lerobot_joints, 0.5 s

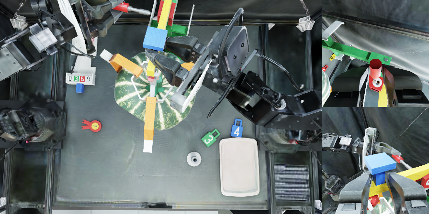R joints -5 -11 0 120 -31 -109, 139 11 487, 53 84 -10, 82 -54 -20, 18. L joints 31 -21 17 30 24 -133, 259 94 414, 64 -71 -29, 34 -7 94, 17. Camera 0 -2 853, 9 0 -100, 1 -100 0
{"right_j1.pos": -5.2, "right_j2.pos": -10.9, "right_j3.pos": 0.0, "right_j4.pos": 119.6, "right_j5.pos": -31.1, "right_j6.pos": -108.7, "right_grip.pos": 28, "left_j1.pos": 30.7, "left_j2.pos": -20.9, "left_j3.pos": 16.6, "left_j4.pos": 29.8, "left_j5.pos": 23.6, "left_j6.pos": -132.8, "left_grip.pos": 28}

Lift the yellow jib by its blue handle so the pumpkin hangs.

{"right_j1.pos": -5.2, "right_j2.pos": -11.4, "right_j3.pos": -0.6, "right_j4.pos": 118.3, "right_j5.pos": -30.4, "right_j6.pos": -108.7, "right_grip.pos": 6, "left_j1.pos": 30.0, "left_j2.pos": -21.4, "left_j3.pos": 15.7, "left_j4.pos": 31.3, "left_j5.pos": 23.6, "left_j6.pos": -133.3, "left_grip.pos": 3}
